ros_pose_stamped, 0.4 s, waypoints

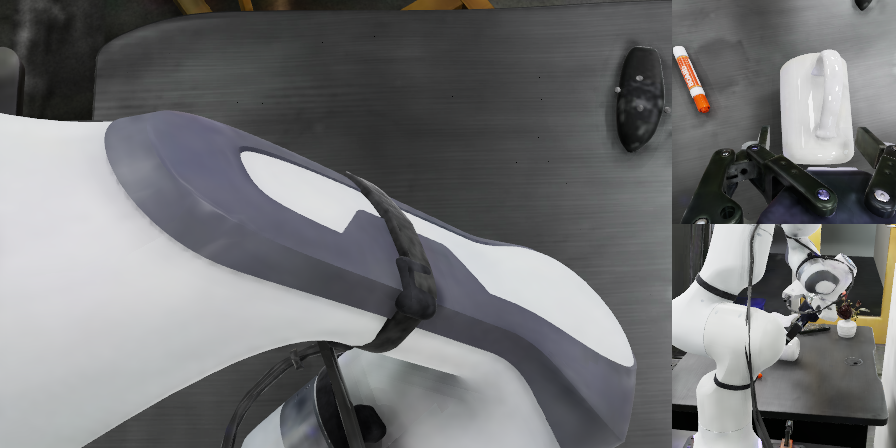R 582 -81 88, 15 55 -82, 97 -24 2, 88. Camera 468 -200 760, 3 35 -94, 100 -7 1
pose: {position: {x: 0.5822, y: -0.0806, z: 0.0882}, orientation: {x: -0.750, y: -0.588, z: -0.243, w: 0.179}}
gripper: {position: 0.0878}

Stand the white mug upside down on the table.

pose: {position: {x: 0.5906, y: -0.0797, z: 0.0773}, orientation: {x: -0.739, y: -0.581, z: -0.268, w: 0.211}}
gripper: {position: 0.0880}
